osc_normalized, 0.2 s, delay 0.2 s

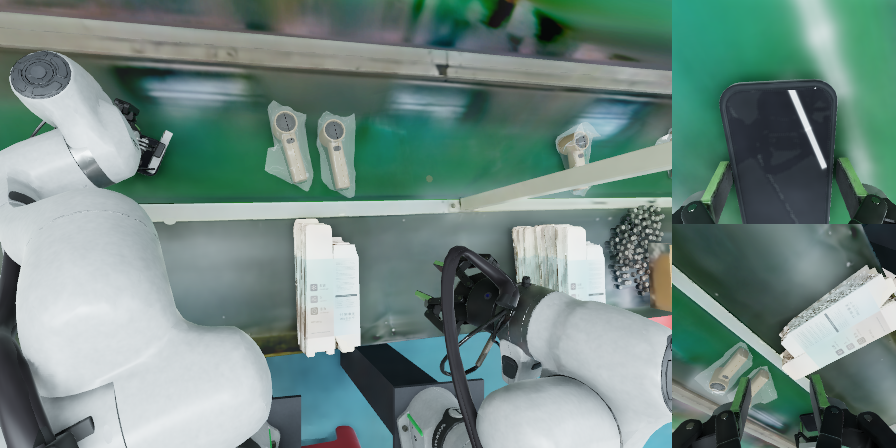R 357 -95 261, 15 21 -97, -82 58 0, 51. L 615 466 -20, -5 -1 -100, -95 32 4, 85. Camera 431 219 854, 4 -23 -97, 1 -97 23

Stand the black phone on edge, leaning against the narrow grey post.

[0.000, 0.000, 0.000, 0.000, 0.000, 0.000, -0.21, -0.002, 0.003, 0.000, 0.000, 0.000, 0.000, -1.00]
